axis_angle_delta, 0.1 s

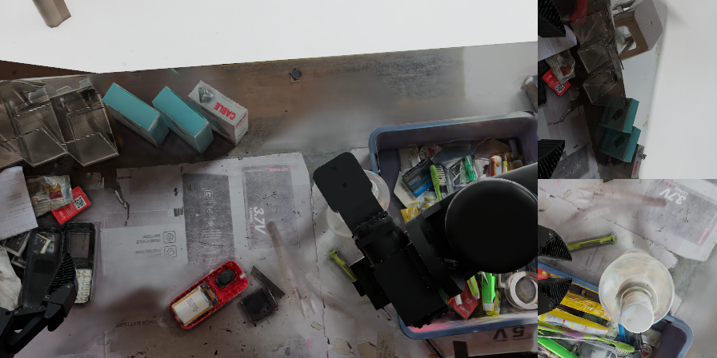R 214 -108 102, 8 -13 -99, 44 -89 15, 19. L 272 327 151, 79 -23 -56, -27 -96 3, 105. Camera 170 44 916, 20 -2 -98, -8 -100 0

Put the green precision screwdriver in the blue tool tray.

right position: -1.1 2.2 -1.3; rotation: -0.41 -0.17 0.89 6.0; gripper: 1.8
